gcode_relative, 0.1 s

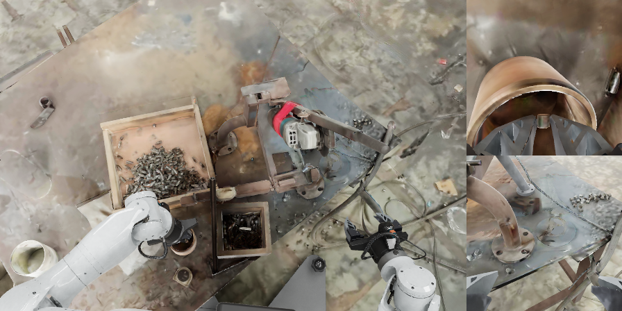R 350 -297 166, 77 25 -59, 28 -96 -4, 79. L 265 187 45, -2 -31 -95, 44 -86 27, 11. Camera 64 46 1267, 37 2 -93, 11 -99 2

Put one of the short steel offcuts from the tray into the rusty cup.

T2 G91 G1 X-0.3 Y2.4 Z8.5 A0.0 B0.0 C0.0 S24.0
